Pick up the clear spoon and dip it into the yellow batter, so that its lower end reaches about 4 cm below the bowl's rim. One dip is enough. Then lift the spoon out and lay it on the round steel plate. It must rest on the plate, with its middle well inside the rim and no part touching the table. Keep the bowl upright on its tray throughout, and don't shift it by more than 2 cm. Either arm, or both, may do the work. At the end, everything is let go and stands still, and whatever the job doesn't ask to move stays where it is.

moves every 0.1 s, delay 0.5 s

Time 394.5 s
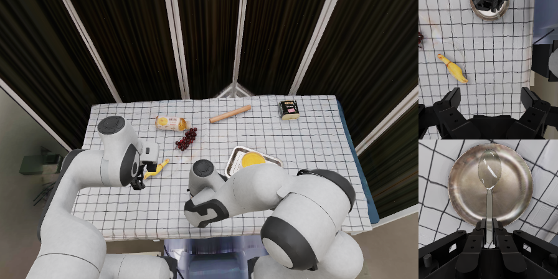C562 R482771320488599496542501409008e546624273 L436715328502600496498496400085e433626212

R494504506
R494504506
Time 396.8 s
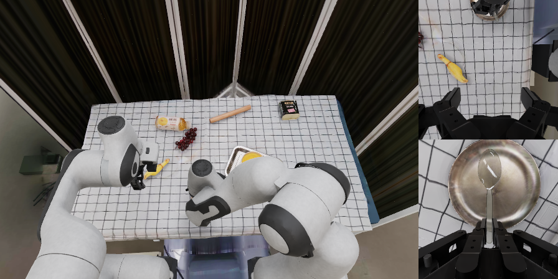C562 R480774321488599495541500409008e546626277 L436715328502600496498496400085e433626212

R499507497
R499509497
R499507498
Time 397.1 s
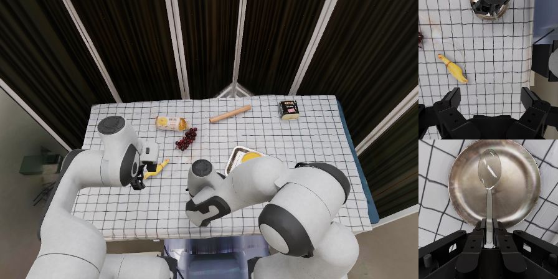C562 R480774321488599495541500409008e546626277 L436715328502600496498496400085e433626212

R499508499
R499509499
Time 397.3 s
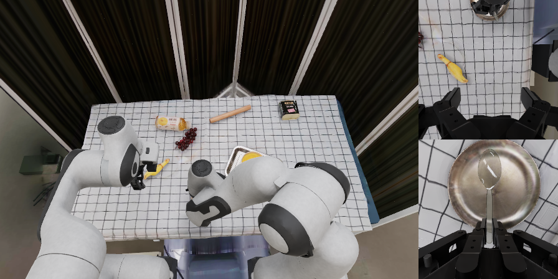C562 R481774320489599495541500409008e546626278 L436715328502600496498496400085e433626212

R498509500
R498509500
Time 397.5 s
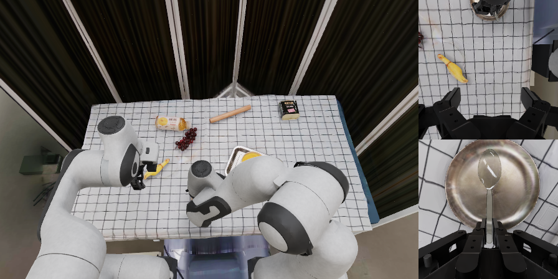C562 R481775320489599495541500409008e546627278 L436715328502600496498496400085e433626212

R497509500
R500500500500500500492
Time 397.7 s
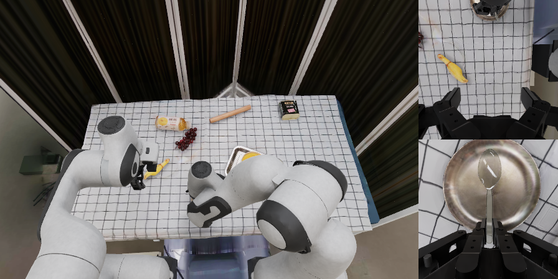C562 R481776320489599495541500409008e545627279 L436715328502600496498496400085e433626212

R500500500
hold
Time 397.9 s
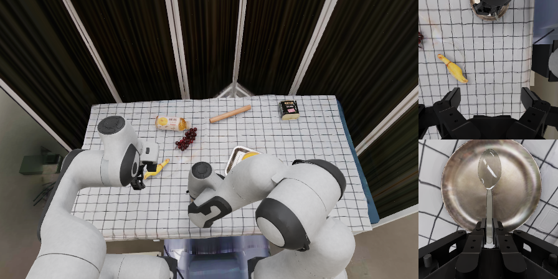C562 R481778320489599495541500409008e545628280 L436715328502600496498496400085e433626212

hold
R501500500500500500522
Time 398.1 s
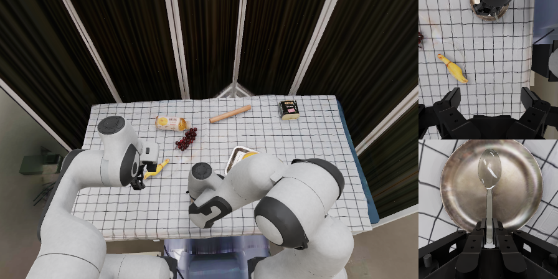C562 R481778320489599495541500409008e545628281 L436715328502600496498496400085e433626212

R501500500500500500522
R501499499500500500522
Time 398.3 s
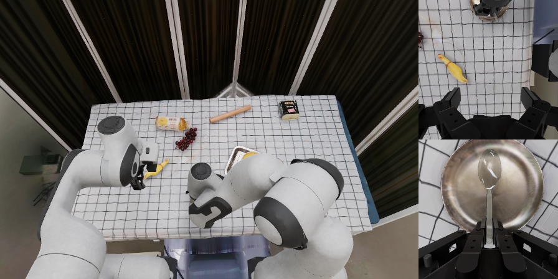C562 R481778320489599496541501409008e544628281 L436715328502600496498496400085e433626212

R500498499500500500512
R500485500
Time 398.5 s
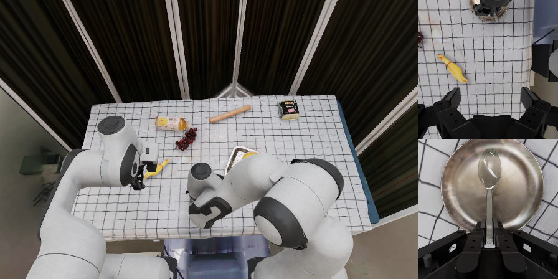C562 R481778320489599496541501409008e544628281 L436715328502600496498496400085e433626212

R500472499
R503450498500500500513
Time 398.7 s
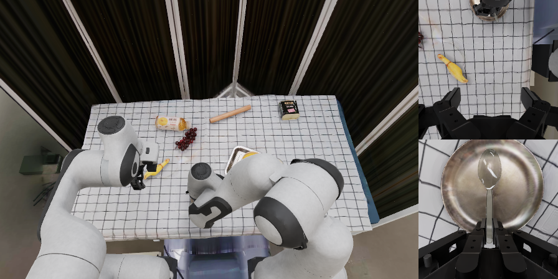C562 R481778320489599496541501409013e544628281 L436715328502600496498496400085e433626212

R509432497501499499513
R518422494503499497540
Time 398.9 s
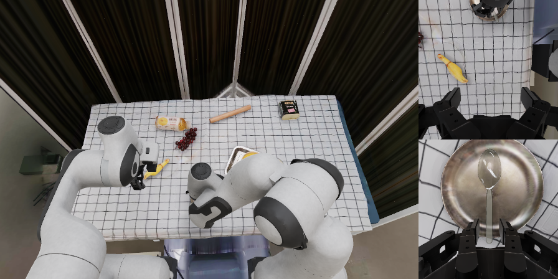C562 R481778320489599496541501409029e544628281 L436715328502600496498496400085e433626212

R526421489505499495540
R526442489506499495540
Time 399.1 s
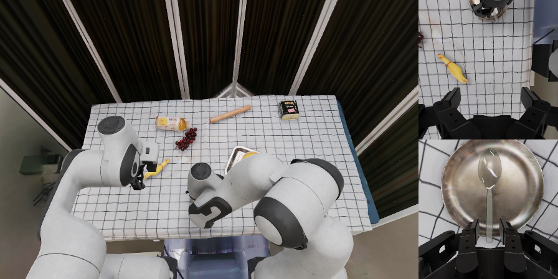C562 R479777320488599495541500409030e545628280 L436715328502600496498496400085e433626212

R521463491506499496530
R517484491504500498518
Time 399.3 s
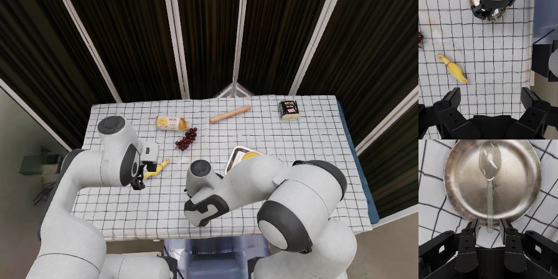C562 R478773319486599492540499409036e546626277 L436715328502600496498496400085e433626212

R514498491502500499507
R511503492
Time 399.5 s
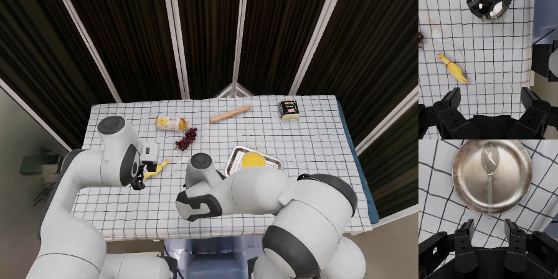C562 R478763319485598491541497409050e545622264 L436715328502600496498496400085e433626212

R509502493
R508501494
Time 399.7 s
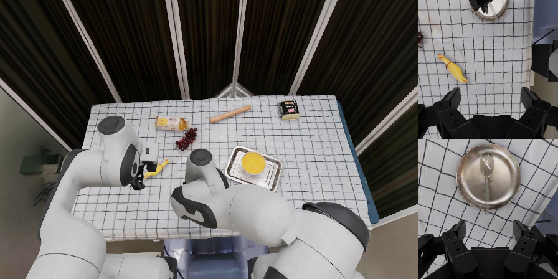C562 R480753319488599493541499409073e544620250 L436715328502600496498496400085e433626212

R507500494
R507500494
